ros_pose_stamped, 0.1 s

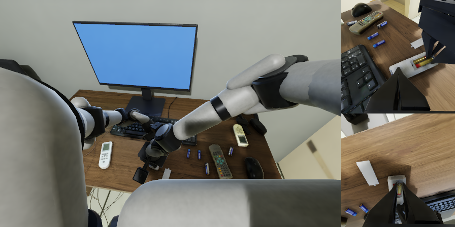R 324 138 30, 7 11 -99, 39 91 13, 13. L 404 103 32, -56 -56 -61, -69 72 -4, 0. Base. Camera 63 61 597, 70 1 -72, 0 -100 -1
right_pose: {position: {x: 0.3241, y: 0.1384, z: 0.0305}, orientation: {x: 0.203, y: 0.977, z: 0.062, w: 0.024}}
right_gripper: {position: 0.0126}
left_pose: {position: {x: 0.4037, y: 0.1027, z: 0.0315}, orientation: {x: 0.326, y: -0.837, z: 0.178, w: 0.402}}
left_gripper: {position: 0.0000}
base: {forward: 0.0000, left: 0.0000, turn_left: 0.000}

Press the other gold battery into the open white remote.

right_pose: {position: {x: 0.3245, y: 0.1383, z: 0.0334}, orientation: {x: 0.206, y: 0.976, z: 0.060, w: 0.023}}
right_gripper: {position: 0.0239}
left_pose: {position: {x: 0.3970, y: 0.1077, z: 0.0263}, orientation: {x: 0.334, y: -0.835, z: 0.162, w: 0.407}}
